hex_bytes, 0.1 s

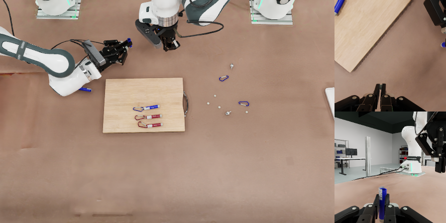R -160 943 618, 78 0 63, 63 0 -78, 13. L 1 895 567, 0 100 -2, -63 2 78, 7. Camera 1030, 0 95 32, 100 0 0

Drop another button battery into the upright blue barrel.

800800800800800800FFF8588A27CE8017E07FAFFF
